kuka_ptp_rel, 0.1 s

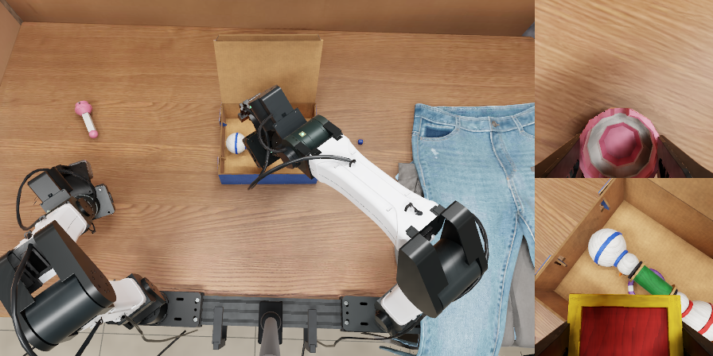R joints 41 99 78 -37 1 2, 339 27 164, 41 32 -85, 60 -80 -1, 54. L joints 41 86 29 -6 9 17, 242 417 23, 45 17 -88, 35 -94 0, 41. Camera -8 6 910, 33 1 -94, 3 -100 0

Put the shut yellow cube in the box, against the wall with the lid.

R: PTP_REL {A1 -0.79, A2 1.87, A3 1.47, A4 0.08, A5 1.81, A6 2.56}
R: GRIP(48.2)
L: GRIP(34.9)
